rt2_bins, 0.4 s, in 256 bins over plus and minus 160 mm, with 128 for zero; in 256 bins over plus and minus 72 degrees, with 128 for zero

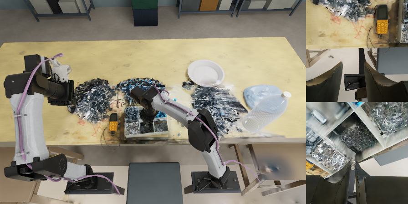R 281 30 102, 14 0 -99, -59 -80 -9, 7. L 277 350 316, 46 -1 -89, -3 -100 0, 35. Camera -86 -16 895, 53 1 -85, -1 -100 -2

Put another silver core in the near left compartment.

0 133 152 104 127 138 118 255 128 128 128 128 128 128 151
